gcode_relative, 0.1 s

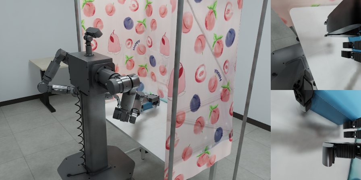R 516 -14 41, 1 25 -97, -98 20 4, 121, tips -60 -30 152, -100 -166 147, -78 -189 142, -6 -90 64. L 207 137 78, -18 -16 -97, 97 14 -20, 122, tips -62 49 146, -91 186 128, -70 213 122, -11 105 32. Camera -674 -1444 874, 55 76 -34, 81 -59 0

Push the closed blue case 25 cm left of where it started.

T1 G91 G1 X-3.3 Y-11.5 Z6.6 A0.2 B-0.1 C-0.1 S123.8
T2 G91 G1 X0.0 Y0.0 Z0.0 A0.0 B0.0 C0.0 S124.0
